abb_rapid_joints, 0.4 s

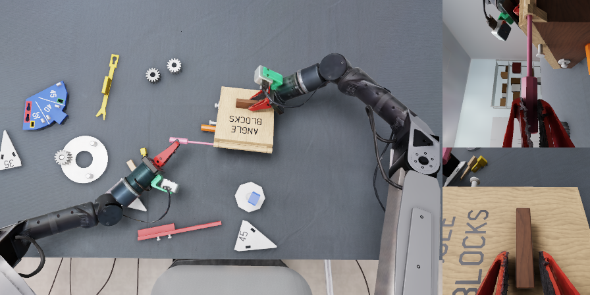R joints 21 156 -120 46 -60 -56, 500 -84 88, -19 80 -57, 88 -12 -46, 23. L joints 13 127 -64 0 -34 137, 387 130 114, 67 -74 1, 0 -1 -100, 12. Camera 279 0 995, 11 1 -99, -2 -100 -1
T_ROB_R: MoveAbsJ [20.6,155.9,-120.0,46.2,-59.9,-56.4], vmax, fine, tool0;
T_ROB_R: g_MoveTo 23.0;
T_ROB_L: MoveAbsJ [12.7,126.6,-63.8,0.2,-34.1,137.0], vmax, fine, tool0;
T_ROB_L: g_MoveTo 12.1;

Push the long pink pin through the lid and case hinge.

T_ROB_R: g_MoveTo 22.8;
T_ROB_L: MoveAbsJ [12.8,128.8,-62.9,-4.2,-33.9,142.2], vmax, fine, tool0;
T_ROB_L: g_MoveTo 0.0;
